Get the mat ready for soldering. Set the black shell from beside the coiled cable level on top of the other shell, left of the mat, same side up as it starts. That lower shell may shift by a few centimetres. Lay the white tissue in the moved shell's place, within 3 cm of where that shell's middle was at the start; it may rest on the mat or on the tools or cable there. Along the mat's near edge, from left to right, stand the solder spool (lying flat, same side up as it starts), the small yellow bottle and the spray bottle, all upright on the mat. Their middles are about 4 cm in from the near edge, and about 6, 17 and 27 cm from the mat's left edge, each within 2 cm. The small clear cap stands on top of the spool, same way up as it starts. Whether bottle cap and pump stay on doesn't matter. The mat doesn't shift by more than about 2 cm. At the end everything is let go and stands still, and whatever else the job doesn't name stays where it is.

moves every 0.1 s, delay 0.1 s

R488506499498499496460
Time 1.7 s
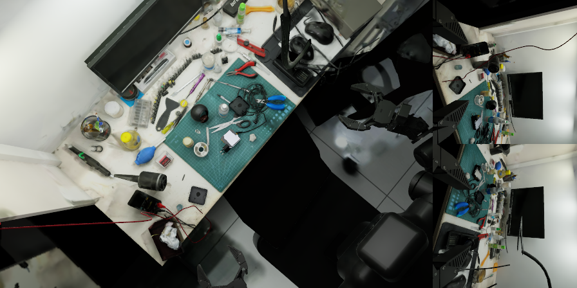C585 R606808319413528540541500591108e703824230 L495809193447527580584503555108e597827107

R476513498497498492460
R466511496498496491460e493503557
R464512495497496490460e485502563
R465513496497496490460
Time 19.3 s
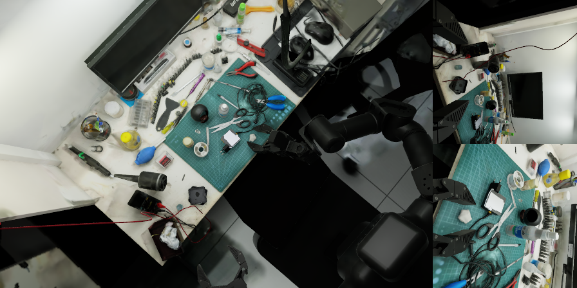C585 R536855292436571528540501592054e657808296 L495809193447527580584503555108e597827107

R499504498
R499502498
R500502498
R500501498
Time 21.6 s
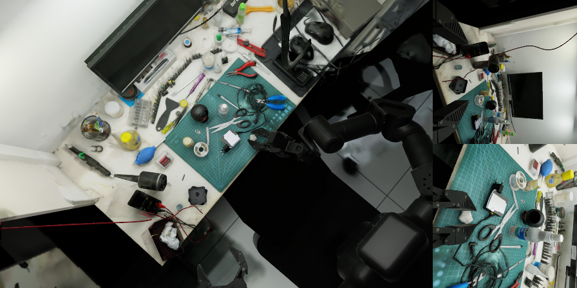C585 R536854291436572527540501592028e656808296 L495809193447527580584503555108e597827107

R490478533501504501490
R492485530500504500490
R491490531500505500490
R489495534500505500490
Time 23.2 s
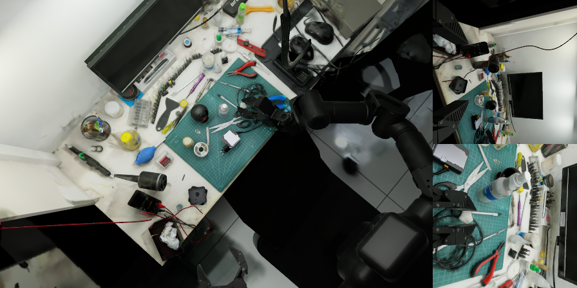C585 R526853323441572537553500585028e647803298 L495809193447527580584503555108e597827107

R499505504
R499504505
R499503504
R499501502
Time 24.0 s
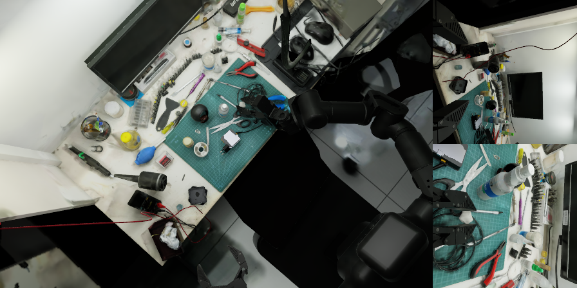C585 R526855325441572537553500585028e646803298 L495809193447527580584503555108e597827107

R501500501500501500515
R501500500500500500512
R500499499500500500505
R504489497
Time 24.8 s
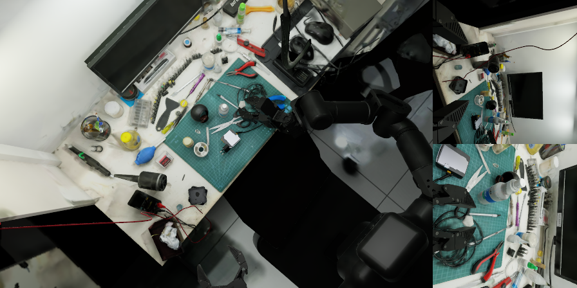C585 R527847320440571537552500585041e647803299 L495809193447527580584503555108e597827107

R487484486501497503500
R490491490501498502500
R492494491501498502500e495505495
R493494493e496505496
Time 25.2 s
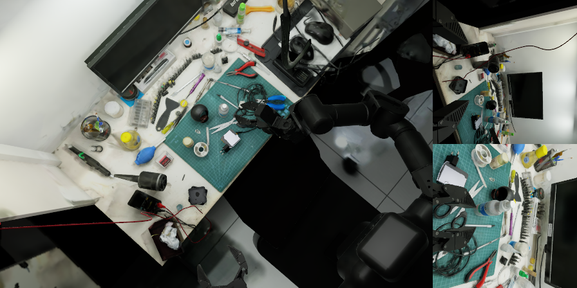C585 R523841314437569535549500587041e645803298 L495809193447527580584503555108e597827107

R495496494500499501500
R495495496
R495495496501499502500
R495495496
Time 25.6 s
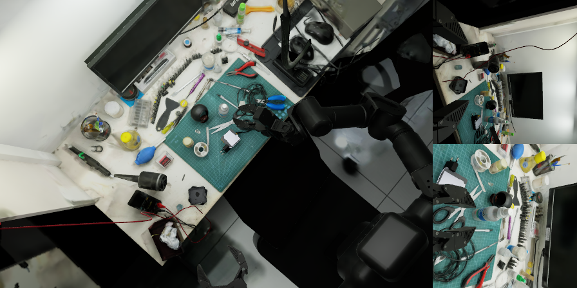C585 R521840311435568534547501588041e644804297 L495809193447527580584503555108e597827107

R497497496
R498498498
R499498499
R499498500
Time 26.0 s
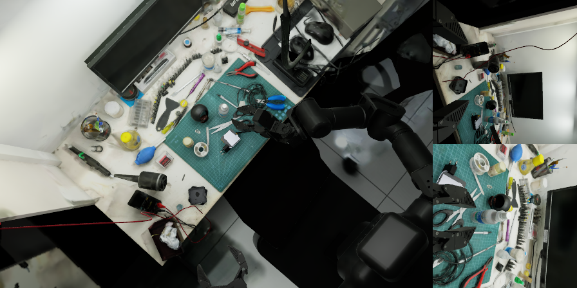C585 R520840310434567534547501588041e643804296 L495809193447527580584503555108e597827107

R499498500
R499498500
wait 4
R490502505501499500528
R482504509501499500528
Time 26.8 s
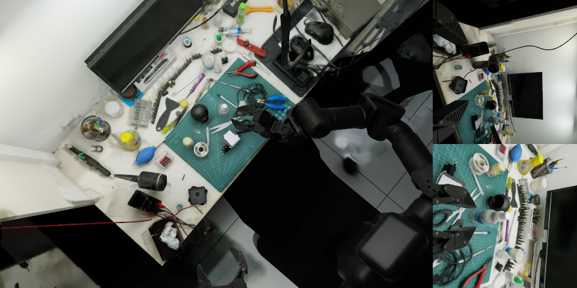C585 R519839310434567534546500589045e642804296 L495809193447527580584503555108e597827107

R481504510501500500521
R489502506500500500508
R491502505
R490502506
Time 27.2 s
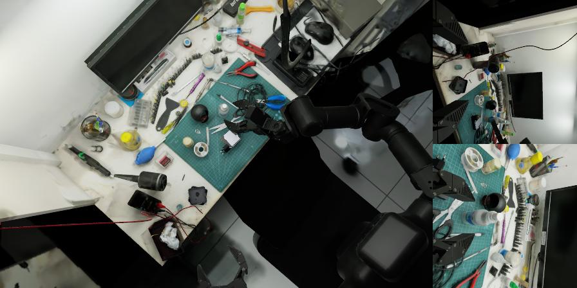C585 R513841313434567534546500589069e637802296 L495809193447527580584503555108e597827107

R490502505
R492501504
R494501504
R494501504
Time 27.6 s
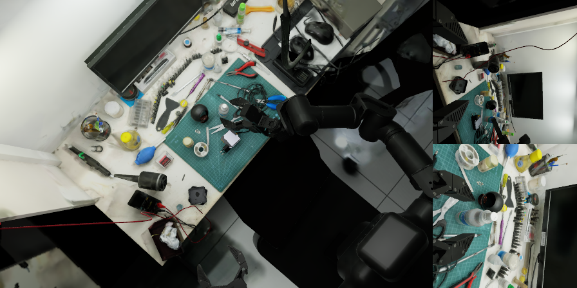C585 R510842315434567534546500589069e634801295 L495809193447527580584503555108e597827107

R494501503501499500500
R494501503
R495500503
R497500502
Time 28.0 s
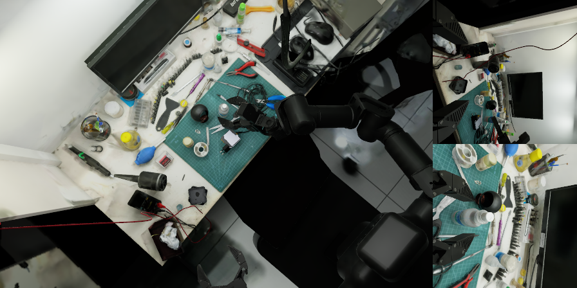C585 R508842316434567534545499589069e633800295 L495809193447527580584503555108e597827107

hold
hold
hold
hold
R500499500500500500460
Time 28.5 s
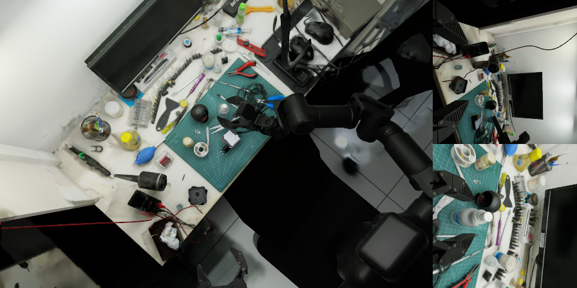C585 R507842317434567534545499589069e632800295 L495809193447527580584503555108e597827107

R500500500500500500460
R500500500500500500460
R500500500500500500460
R500500500500500500462
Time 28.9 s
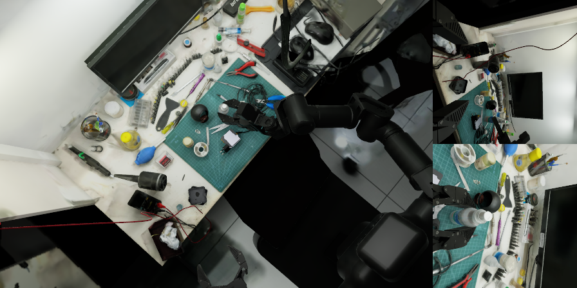C585 R507842317434567534545499589038e632800295 L495809193447527580584503555108e597827107

R500500500500500500462
R500500500500500500462
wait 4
R508490496
R515480493
R522478490
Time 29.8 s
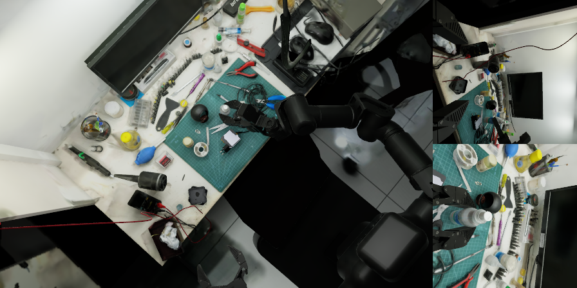C585 R509840315434567534545499589038e634800295 L495809193447527580584503555108e597827107

R527483487
R526489485
R527493484
R530497482500499501490
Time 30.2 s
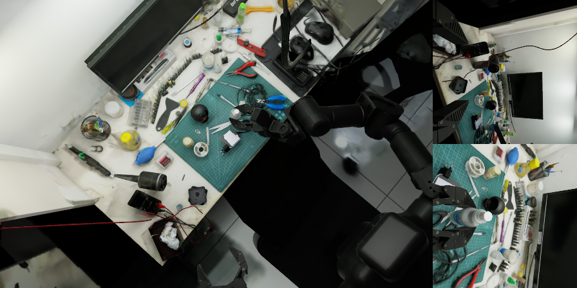C585 R519834309434567534545499589038e641802297 L495809193447527580584503555108e597827107

R529501482e525514497
R530503483e524515495
R529504482
R526504484499499500490
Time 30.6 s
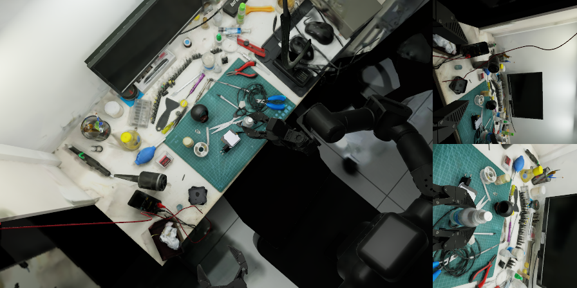C585 R531834302433566534544499590038e651807296 L495809193447527580584503555108e597827107

R517502490
R512507495
R509511496
R509513496
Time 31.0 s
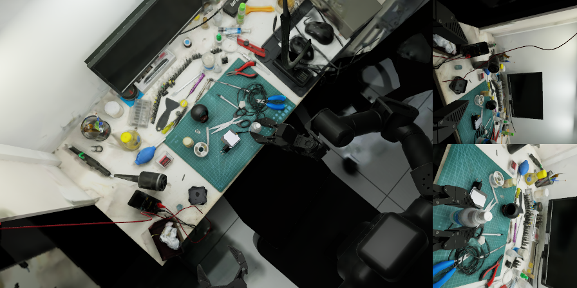C585 R537836297432566533544500590038e657809296 L495809193447527580584503555108e597827107

R507510497
R506509497
R505507498
R505507497
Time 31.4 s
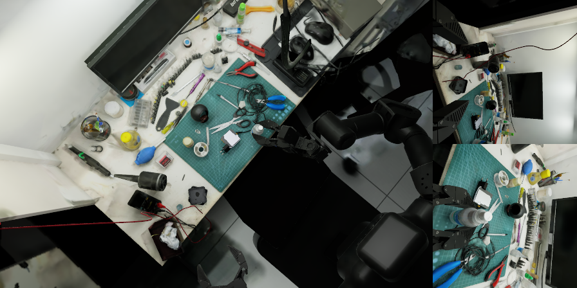C585 R539840296432566533544500590038e660810295 L495809193447527580584503555108e597827107

R504506498
R504507498
R504505499
R503503499
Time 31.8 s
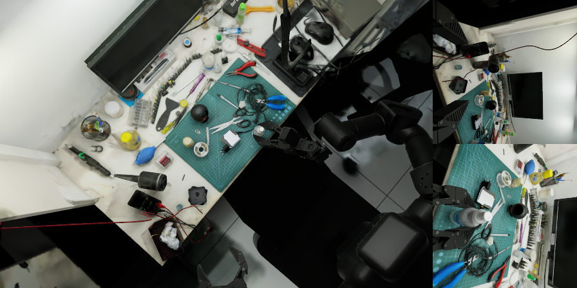C585 R541842295433566533544500590038e662811294 L495809193447527580584503555108e597827107

hold
hold
hold
R501500500501500500532 L499506513498500499474
R500500500500500500532 L498511527497499497474
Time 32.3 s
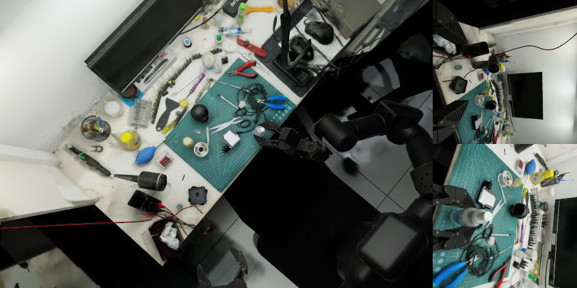C585 R541842295433566533544500590039e662811294 L495810194446528580583503555106e595827108

R500500500500500499529 L500511536497500497478
R500500501500500499513 L500511536497501498490e468503502
L499511536497501498500e466502504
R500499499 L500510524497501497500
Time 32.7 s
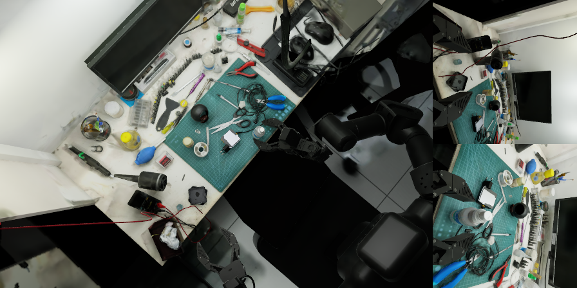C585 R541842295433567533544500590069e662811294 L494815206446534577583502556082e585829110

R506496496 L500508525498501497500
R512493494 L497511530497499498500
R516492494 L499512536496500497500
R512495496 L500507525498501498500
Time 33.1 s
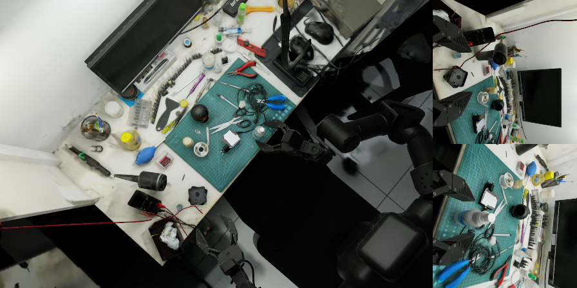C585 R544840293433567532543500590069e664810295 L493821217447541575582502557082e575832116

R517493497 L499506526498501498500e479502514
R525490497 L497513529496499497500e475502521
R529488498 L498512535496500497500
R521492499 L500508525
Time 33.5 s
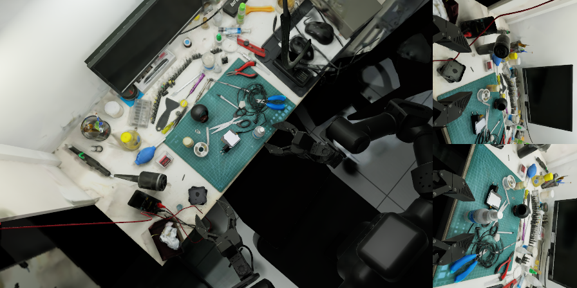C585 R552837291433567532543500590069e671808296 L492825228448546572582501558082e566833125

R521494504 L499507526499500498500
R527493507 L497512529497499497500
R531492509 L499513536496500497500e480499530
R522495507e525487500 L499508525e483497516
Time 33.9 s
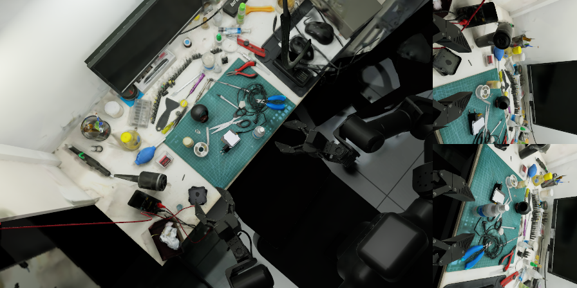C585 R562834292433567532543500590069e681803297 L492830239450551570581501558082e560835136

R522496508e526484499 L498509524497500498500
R526495509 L497512529496499497500
R531494513 L499512536497500496500
R522497509 L499508524498500498500e486494514
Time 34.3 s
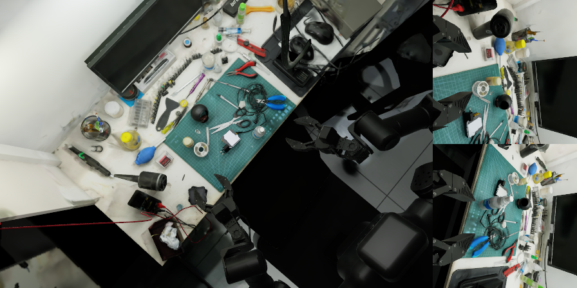C585 R571831295432566532543501590069e693792298 L491834250451556567581501559082e555834146

R523498508 L498509524497500498500e484492512
R527496508 L495513528496499498500
R531497511 L499512534497500497500
R527502507502498497500e533553463 L499509524498500497500
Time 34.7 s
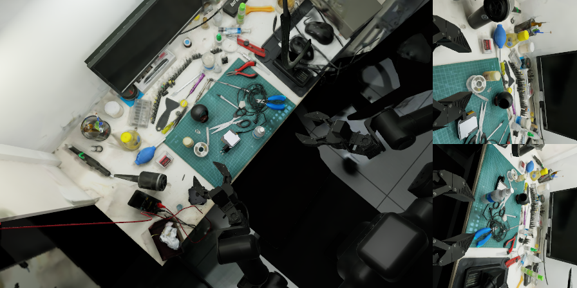C585 R579828299431565532544502590069e703768301 L490839261452561564580500560082e550831154

R520505506502500496500e539614458 L498507519498500498500e486491511
R502497499e536634463 L498507518497499499500e484490508
R493494494500498502500e525626468 L497507516497500499500
R492494493500497502500e517615472 L499505514
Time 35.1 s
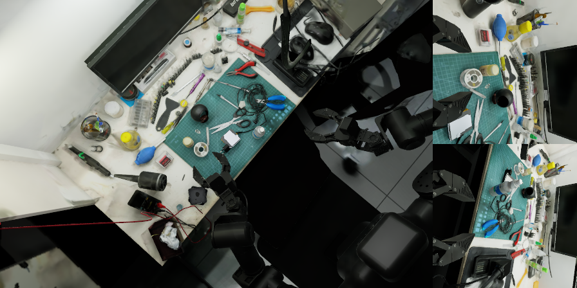C585 R587830302435568534546499589069e706755298 L489842269454564561580500560082e546828160

R492494494501497502500e513605474 L499504511499500499500
R492494496501497502500e510597476 L500504510
R493495497e507591477 L499502508e488492499
R493495498e505584479 L500502507499500499500e486491497
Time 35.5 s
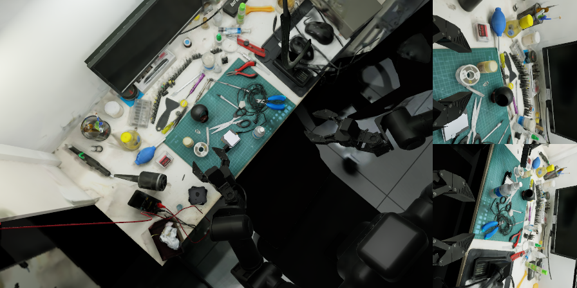C585 R586830301434567533544500590069e709763296 L489844274455565561580500560082e544826164

R494495499e503578480 L497504504
R493495498e501571483 L499502506
R493498495e498563486 L499502506499499500500
R489497490499497502500e493552491 L500501504e494495501
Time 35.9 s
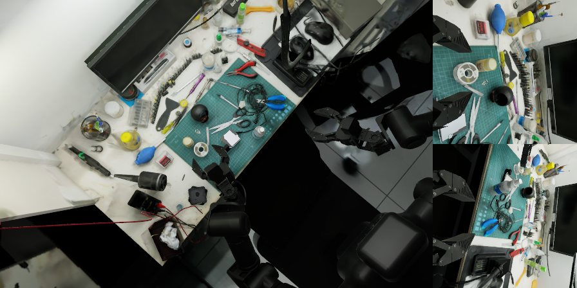C585 R588830303435567535546498589069e712772293 L489845276455566560580500560082e541824163

R486496488499497502500e490537497 Le493495497
R489496491 L497501499
R496499496
R500502497
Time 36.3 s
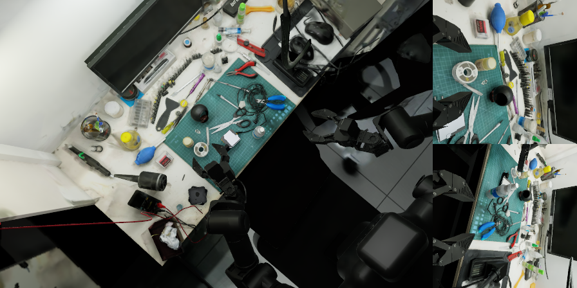C585 R585828301433566534544500590069e711783291 L489845277455567559580500561082e539823163

R500502497
R500502498
R500502497
R500502498
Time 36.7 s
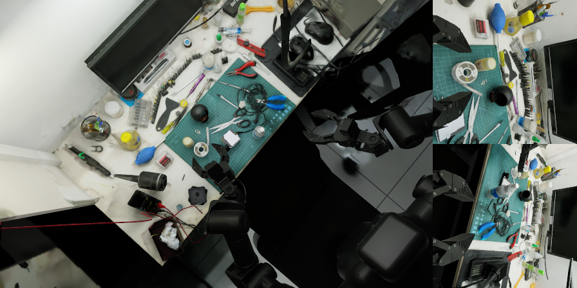C585 R585828301433566533544500590069e710783291 L489845277455567559579500561082e539823163

hold
hold
hold
hold
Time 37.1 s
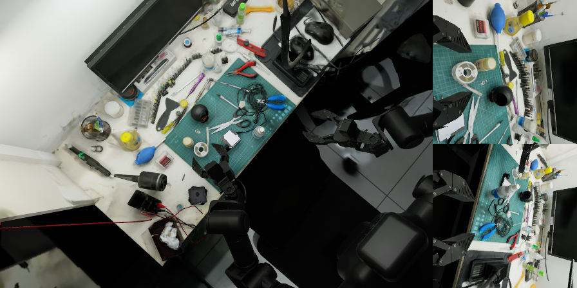C585 R585829300433566533544500590069e710783291 L489845277455567559579500561082e539823164

L497508504
L495514508
L495516507499501499500
L497509504
L496507501
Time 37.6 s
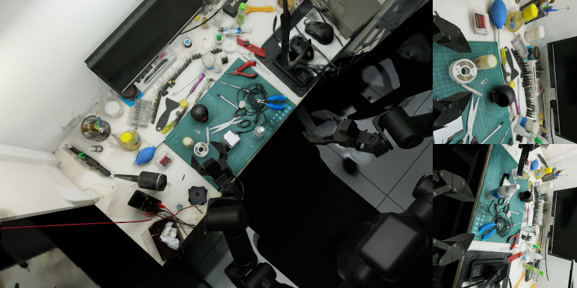C585 R585829300433566533544500590069e710783291 L487850279456567559580499560082e539822164

L497508502
L498509502
L498508501
L499507501
